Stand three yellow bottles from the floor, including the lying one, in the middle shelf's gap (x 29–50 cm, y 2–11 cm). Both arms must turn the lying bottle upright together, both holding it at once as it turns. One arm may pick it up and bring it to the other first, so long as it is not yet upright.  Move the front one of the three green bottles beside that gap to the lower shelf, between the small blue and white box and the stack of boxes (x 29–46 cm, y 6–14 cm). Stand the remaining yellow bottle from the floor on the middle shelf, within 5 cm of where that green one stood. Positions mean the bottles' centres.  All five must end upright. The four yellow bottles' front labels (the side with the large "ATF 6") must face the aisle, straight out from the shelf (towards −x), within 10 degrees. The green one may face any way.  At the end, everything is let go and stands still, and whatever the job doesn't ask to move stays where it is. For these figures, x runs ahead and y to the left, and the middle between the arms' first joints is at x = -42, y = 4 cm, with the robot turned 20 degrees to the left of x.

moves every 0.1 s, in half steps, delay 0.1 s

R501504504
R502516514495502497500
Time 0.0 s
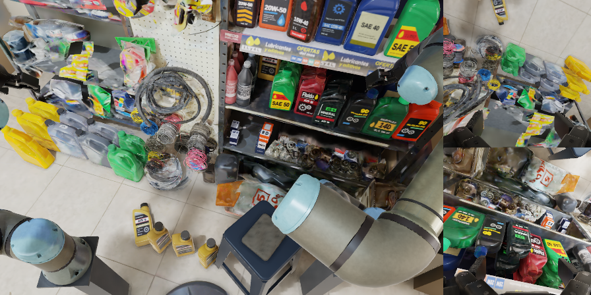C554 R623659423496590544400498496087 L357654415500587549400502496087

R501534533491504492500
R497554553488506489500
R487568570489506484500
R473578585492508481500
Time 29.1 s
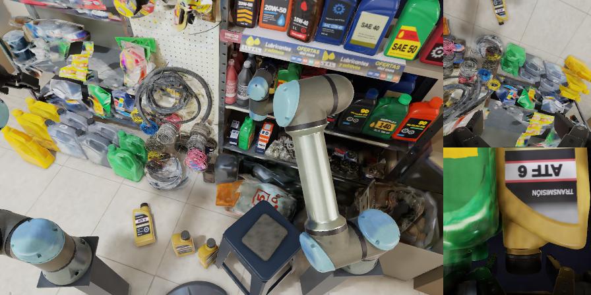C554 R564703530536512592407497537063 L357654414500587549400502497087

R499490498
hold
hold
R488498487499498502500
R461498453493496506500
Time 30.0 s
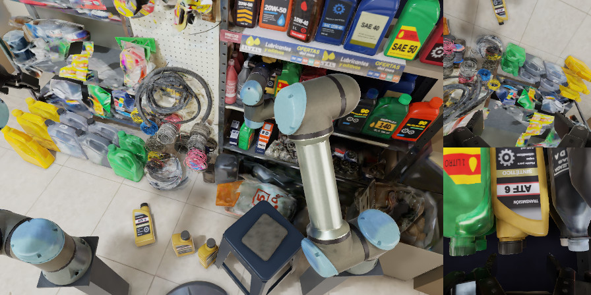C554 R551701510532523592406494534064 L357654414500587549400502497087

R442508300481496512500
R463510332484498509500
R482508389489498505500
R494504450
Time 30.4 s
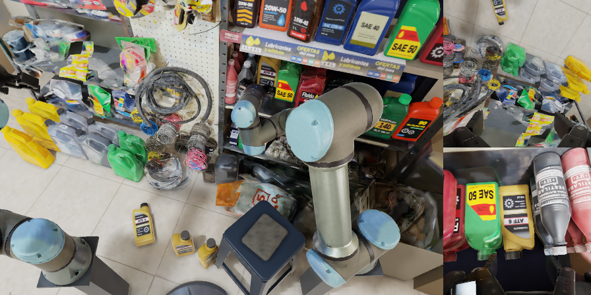C554 R541702477528536589406491533064 L357654414500587549400502497087

R499500488
hold
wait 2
R475520501496496499500
R412578499483482499500
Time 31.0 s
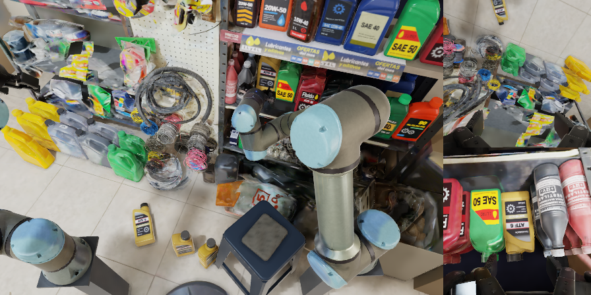C554 R540703473527537589406492532064 L357654414500587549400502497087

R323664485465464500500
R248752449444448500500
R320686453458464500500
R307722404449462498500
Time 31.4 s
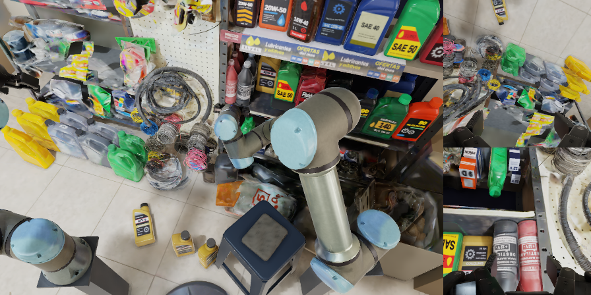C554 R509732468508557582401497512064 L357654414500587549400502497087

R290778338434456496500
R315746352443462496500
R350748308440466493500
R370766255432468489500
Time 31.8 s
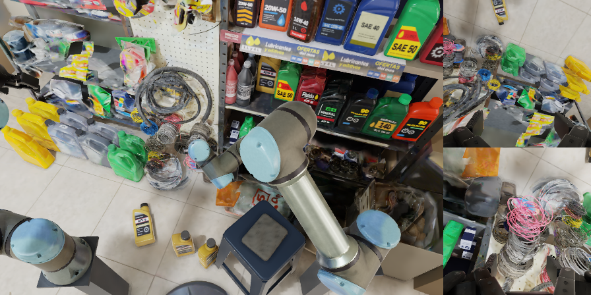C554 R476775444493582557401499489064 L357654414500587549400502497087

R390732280441472490500
R436700281446480487500
R466684277449484484500
R470660305454486486500
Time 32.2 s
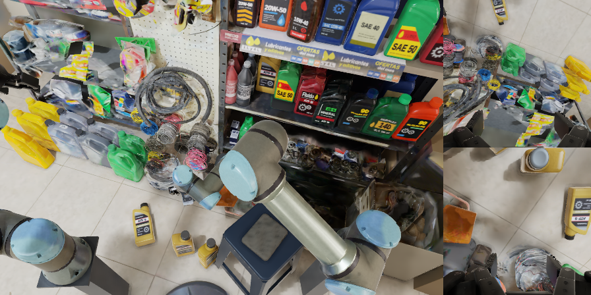C554 R459815404493597522404499473064 L357654414500587549400502497087

R497610355468492489500
R502568408479494492500
R502556422485496492500
R503516480
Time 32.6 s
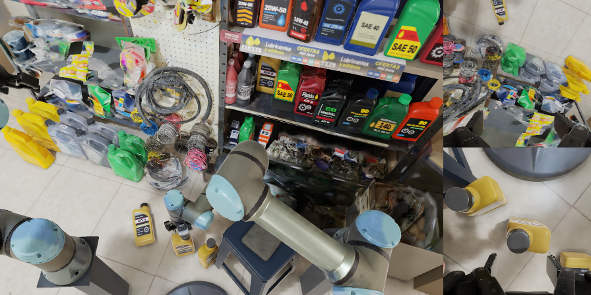C554 R456836377499600501405500467064 L357654414500587549400502497087

R501504498
R502504499
R500504500
R502504499
hold
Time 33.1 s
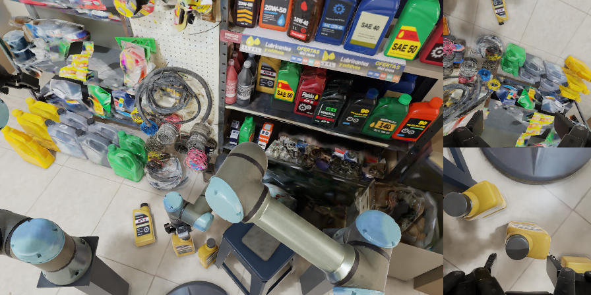C554 R457837375500600500405500467064 L357654414500587549400502497087

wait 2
R501540498
R507616494500506500500
R510646493500508500500
R509596495500506500500
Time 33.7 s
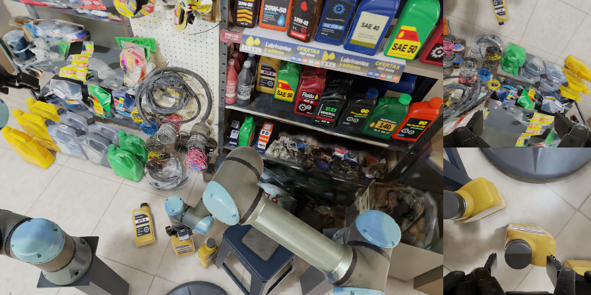C554 R457849375500600500405500469064 L357654414500587549400502497087

R504526499
hold
hold
R496496501
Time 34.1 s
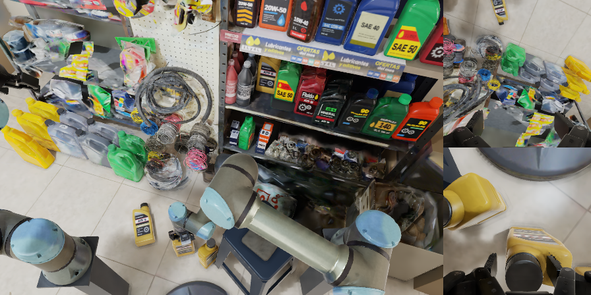C554 R459857374501600500404501471064 L357654414500587549400502497087

R496496501
R496496501
hold
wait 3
R498500501500500500460
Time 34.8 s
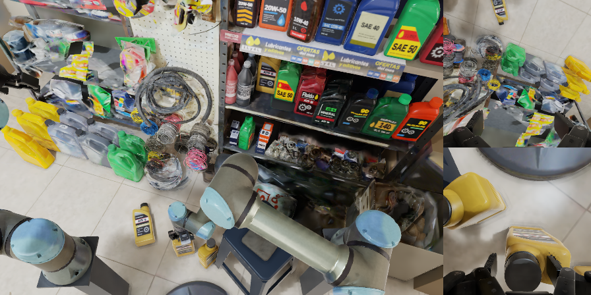C554 R458856374500600500404500471064 L357654414500587549400502497087

R498498501500502500460
R498498501500502500460
R504500499498502501460
R502500499498500501460
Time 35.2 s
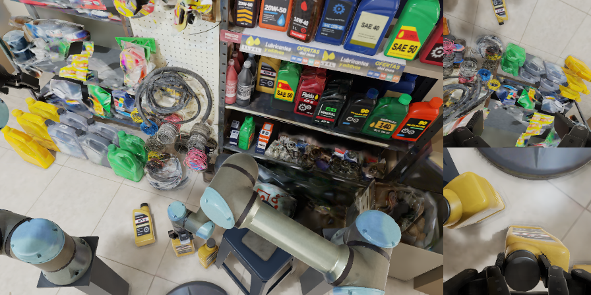C554 R458856374500600500404500471044 L357654414500587549400502497087

R502500499500500500460
R500494500500500500460
R500490500
R500478500
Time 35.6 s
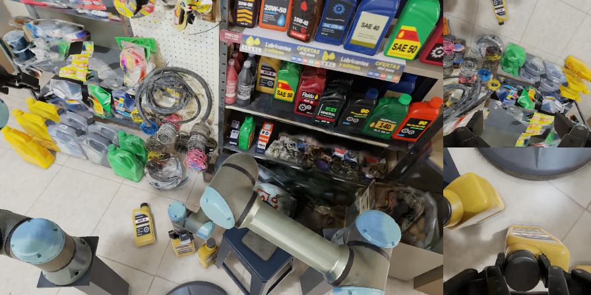C554 R458856374500600500404500471044 L357654414500587549400502497087

R499470502
R499464502
R499464502
R499472502
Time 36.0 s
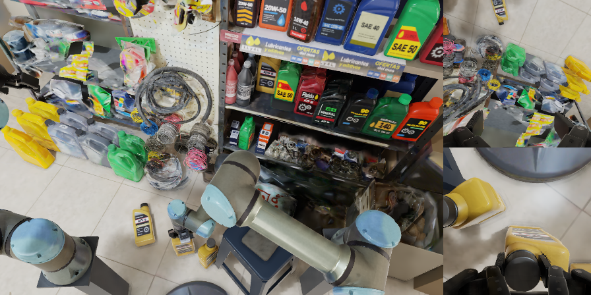C554 R458851374500600500404500471044 L357654414500587549400502497087

R499484502
R499494502
hold
hold
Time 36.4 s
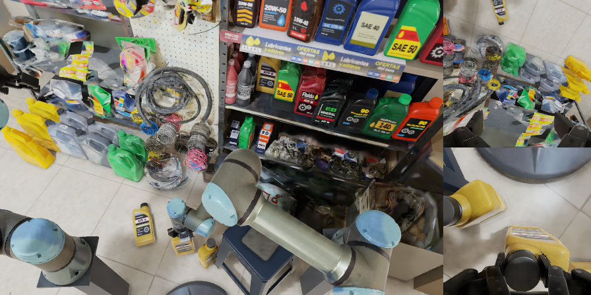C554 R458848374500600500404500471044 L357654414500587549400502497087

hold
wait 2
R504488513504502501490
R515450552511504503490
R536396602524510505490
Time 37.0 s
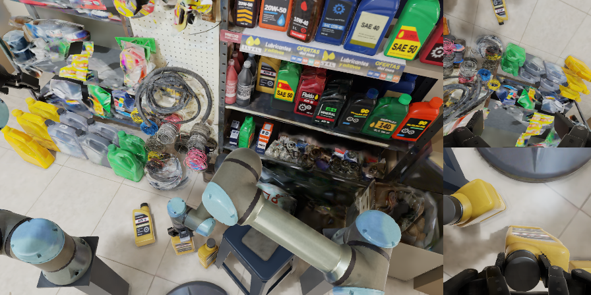C554 R458848375500600500404500471044 L357654414500587549400502497087

R564342648536514508490
R597304670545520510490
R635276675551524510490
R596350609535516504490
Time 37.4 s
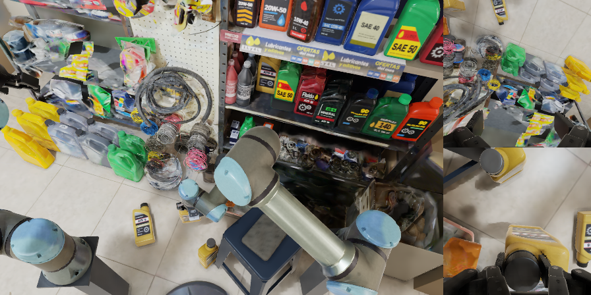C554 R472818401496597524402500481044 L357654414500587549400502497087

R613348596534518503490
R638334589538522501490
R627352578534520503490
R621366556532520501490
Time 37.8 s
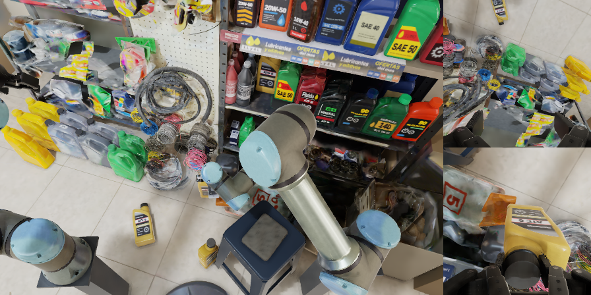C554 R495787421498588547400501495044 L357654414500587549400502497087

R624378539527518500490
R654356543533524499490
R595410520521514500490
R542462507510508499490
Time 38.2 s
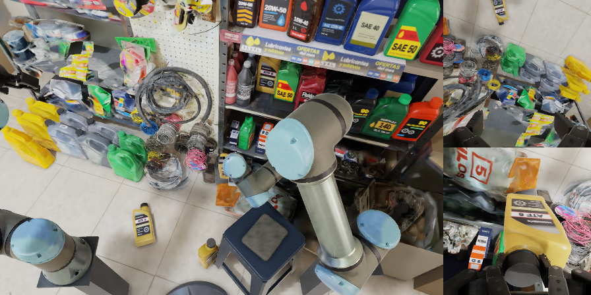C554 R518764428505578562400501507044 L357654414500587549400502497087

R509492502
hold
hold
hold
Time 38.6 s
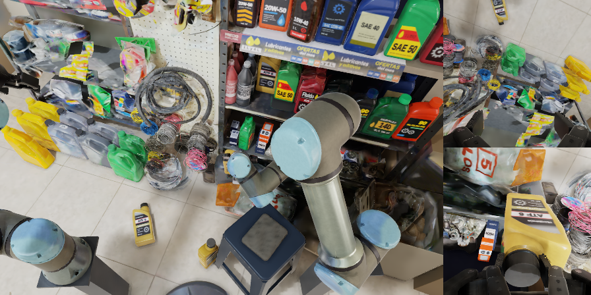C554 R521761429506577564400501509044 L357654414500587549400502497087

R505474526508500500490
R522400589533504499490
R559302658563510494490
R551338625551510496490
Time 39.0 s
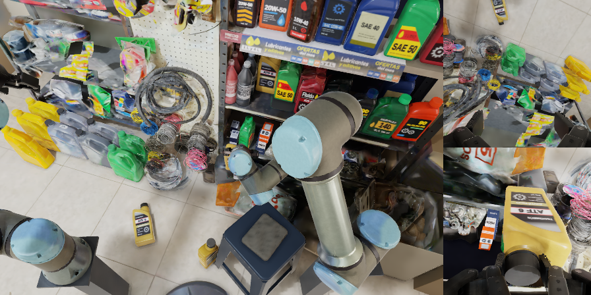C554 R523751438508569572400500510044 L357654414500587549400502497087

R586308617555518490490
R615288600559528487490
R606310586553526489490
R596352545540524493490
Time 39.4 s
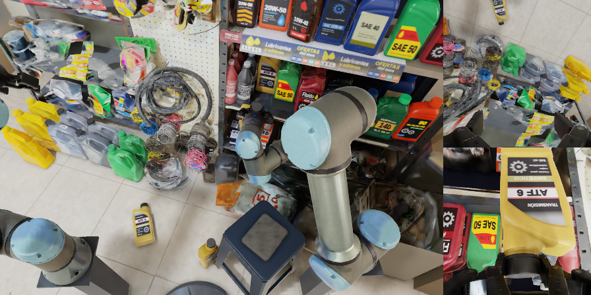C554 R540714460522536591403501523044 L357654414500587549400502497087

R568404520526518495490
R561414518522516496490
R514478504506504498490
hold
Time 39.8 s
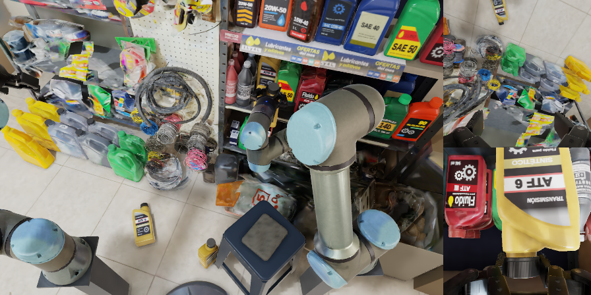C554 R551697464532521592406500533043 L357654414500587549400502497087

hold
hold
hold
R498508530497502503490
R498524592492506509490
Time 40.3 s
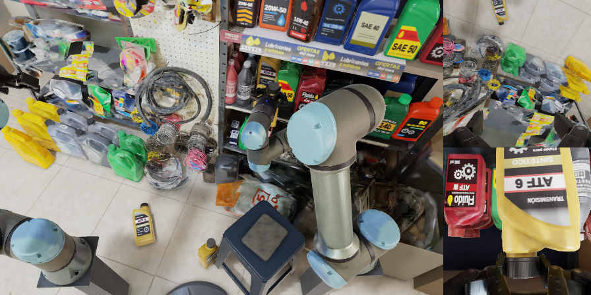C554 R551697465532521592406500533043 L357654414500587549400502497087

R502538649487508514490
R507534638487508512490
R507520573492504507490
R504506520
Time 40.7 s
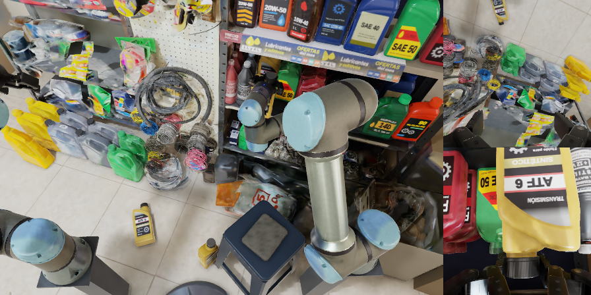C554 R552702486534529589407496537043 L357654414500587549400502497087

hold
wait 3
R505502532
R520508605
R538510672
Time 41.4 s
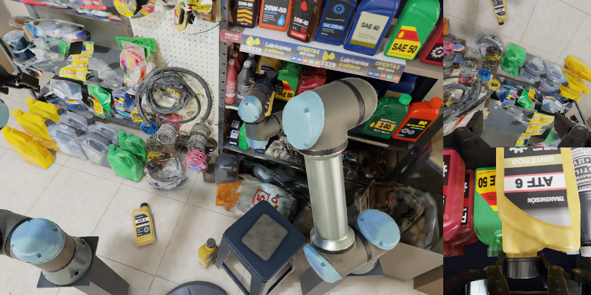C554 R552703491535530589407496537043 L357654414500587549400502497087

R543510660
R525506586
R508502521
R500500500
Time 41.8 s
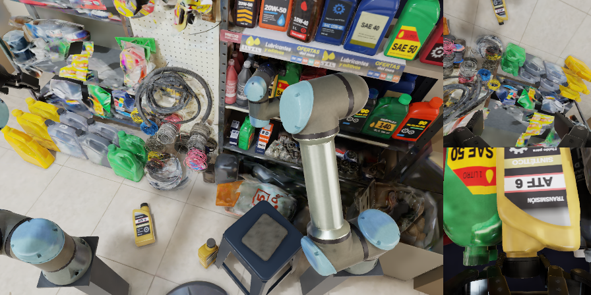C554 R558705514535530589407496538043 L357654414500587549400502497087

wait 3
R500502500
R500506500
R500508500
R500510500
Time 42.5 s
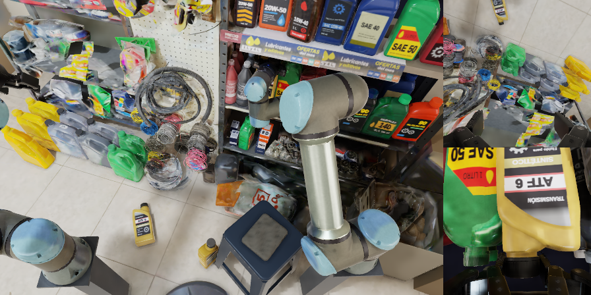C554 R558705514535530589407496538043 L357654414500587549400502497087

R500508500
R500508500
R500506500500502500522
R500504500500502500522
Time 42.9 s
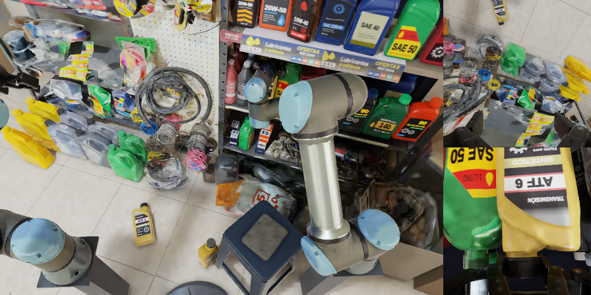C554 R558706514535530589407495538043 L357654414500587549400502497087

R500492500500500500522
R498482499500500500516
R499482498
R502494499
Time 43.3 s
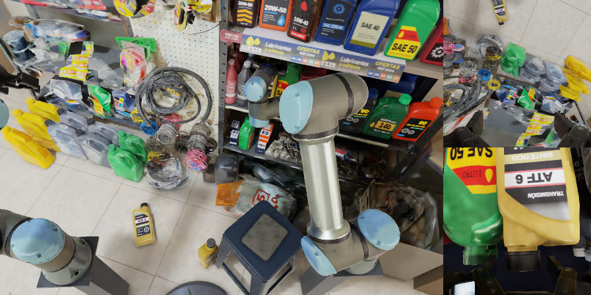C554 R558704514535529589408495538065 L357654414500587549400502497087

hold
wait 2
R488504479490494503500
R466516420470482511500
R451532354452474520500
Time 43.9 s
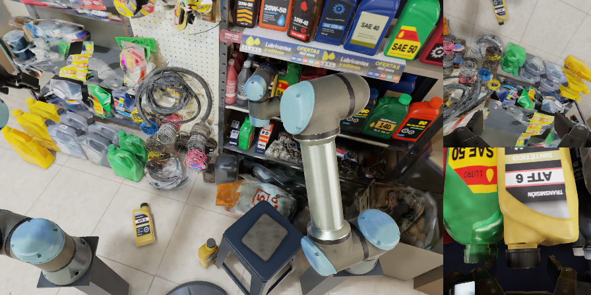C554 R557704511533533588407496536065 L357654414500587549400502497087

R458536348454478522500
R478524411476490511500
R495508474492498502500
hold
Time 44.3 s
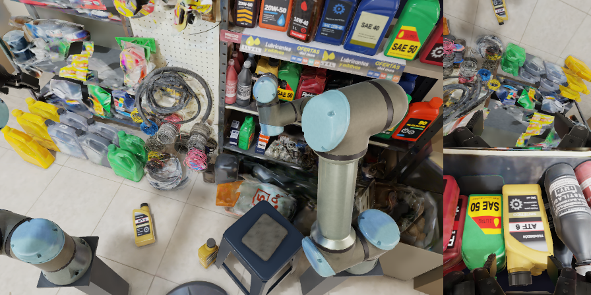C554 R551708490519555582404493527065 L357654414500587549400502497087

hold
hold
R487514498498496499500
R450552494487488498500
R396610480471476492500
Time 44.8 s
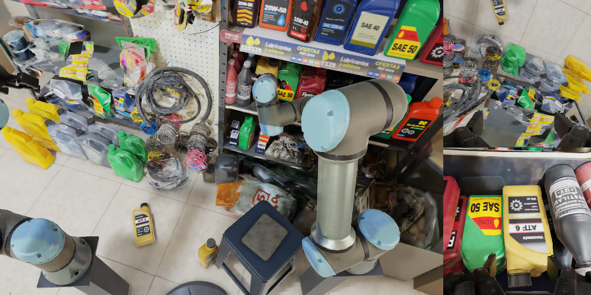C554 R550710490518556581404494526065 L357654414500587549400502497087

R346670457454462486500
R311720422442452481500
R371656438461466488500
R365674408454464486500
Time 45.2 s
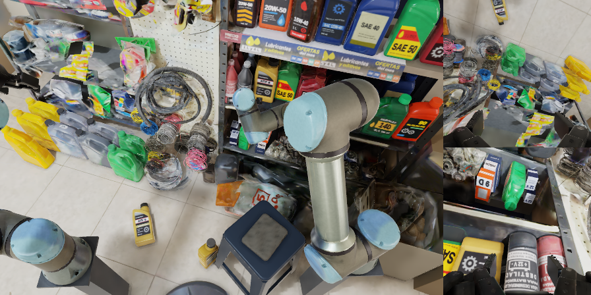C554 R523740482507575566400506503065 L357654414500587549400502497087

R351710362442454481500
R367686374449460484500
R386684344449460482500
R391704298441456478500
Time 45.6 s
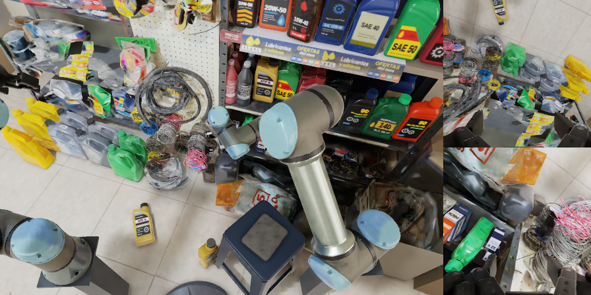C554 R500772461502591541404513476065 L357654414500587549400502497087

R406680319448460480500
R436664308451464481500
R455666280445464476500
R460644305452468479500
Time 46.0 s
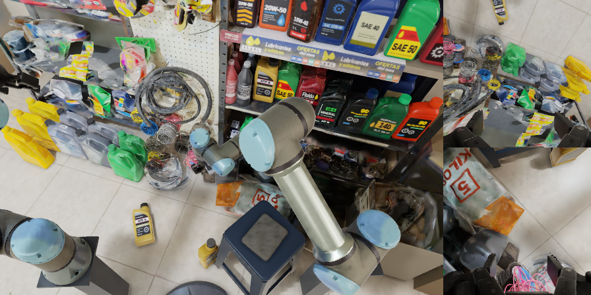C554 R484803427508599510414512450065 L357654414500587549400502497087

R487620318456474479500
R501612312458474479500
R508632271449470475500
R518592326463478480500
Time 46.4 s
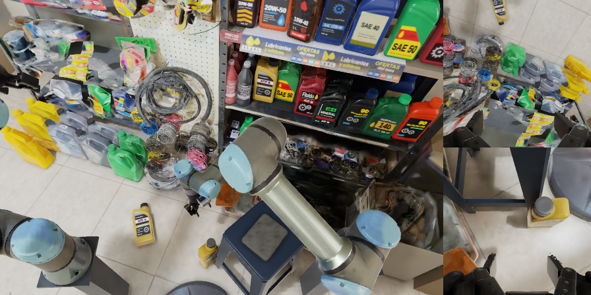C554 R481828390522596483427505432065 L357654414500587549400502497087

R517554393475488486500
R511524451490494493500
R505508488
R503502497
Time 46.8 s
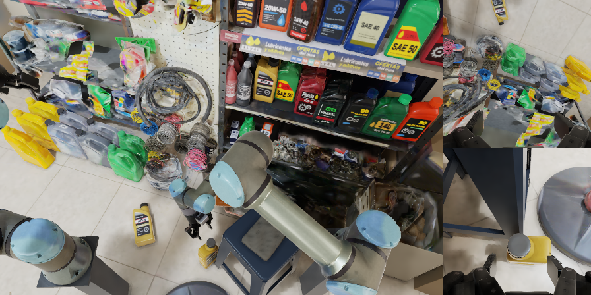C554 R483837372531591472433500426065 L357654414500587549400502497087

R503502497
R503502497
R503502497
R503502497
R503502497
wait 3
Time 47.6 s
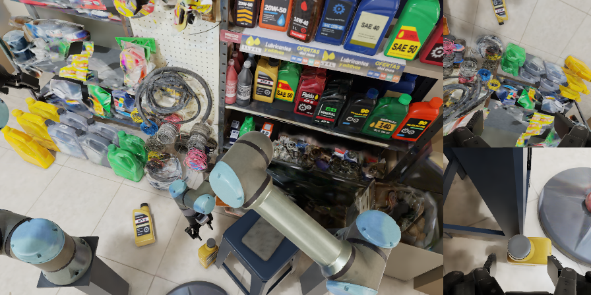C554 R483838371532591472433500426065 L357654414500587549400502497087

hold
R515536487
R545602462500496500500
R559628452
R540584467
R512524490
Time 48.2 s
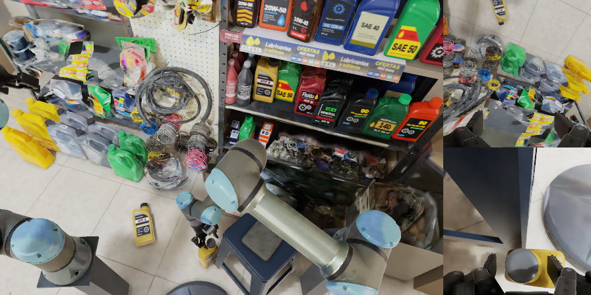C554 R490853365532591472434500425065 L357654414500587549400502497087

hold
hold
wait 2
R498498501500502500460
R496496501500506500460
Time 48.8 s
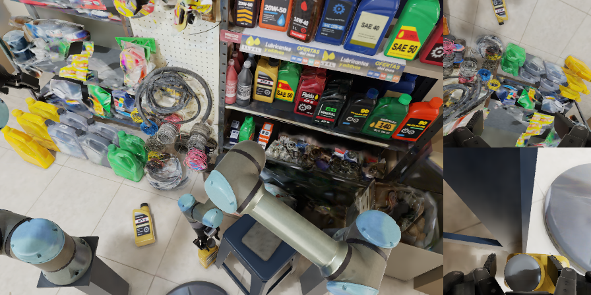C554 R491855365532590472434500425065 L357654414500587549400502497087

R499498502500506500460
R499498502500504500460
R499498502501500502460
R499498502501500502460
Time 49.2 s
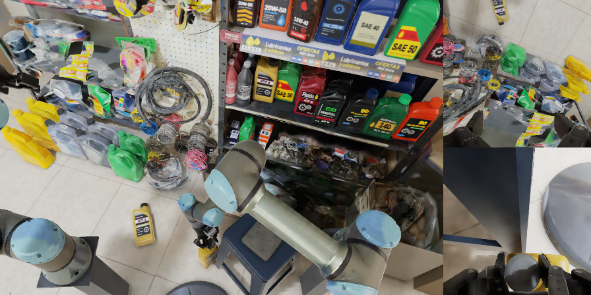C554 R491855364532590471432500426044 L357654414500587549400502497087

R499492502500500500460
R499488502
R498478501
R498472501
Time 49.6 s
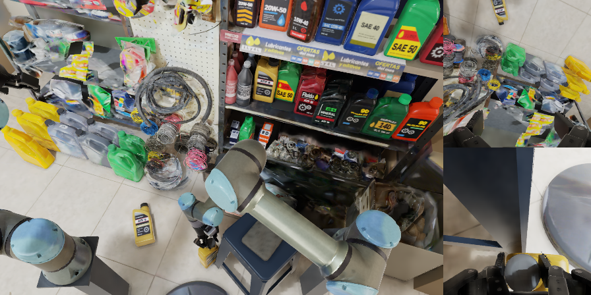C554 R491853365532590471432500426044 L357654414500587549400502497087

R500466500
R500466500
R498474501
R500486500
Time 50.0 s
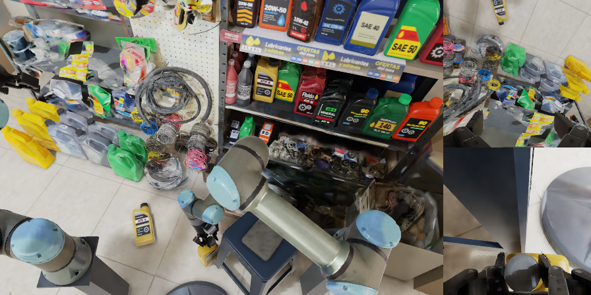C554 R491848365532590471432500426044 L357654414500587549400502497087

hold
hold
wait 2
R500490513503502503490
R500460544511512509490
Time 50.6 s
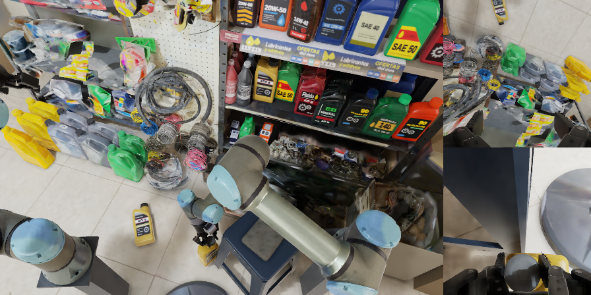C554 R491846365532590471432500426044 L357654414500587549400502497087

R505418590523524514490
R516374633535536521490
R533342657543544525490
R558318664548550530490
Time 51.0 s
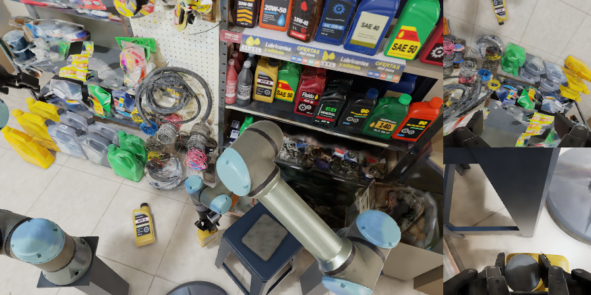C554 R493830382519597482421504438044 L357654414500587549400502497087

R582306659552556529490
R602306643552556529490
R611318616549554525490
R611340586542548523490
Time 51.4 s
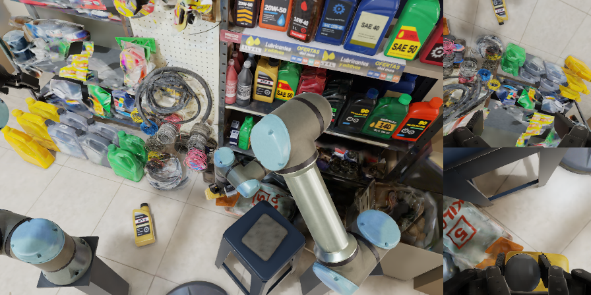C554 R508796409499599511405503470044 L357654414500587549400502497087

R592376557532538518490
R560422533520524511490
R525466516510510505490
R506492505
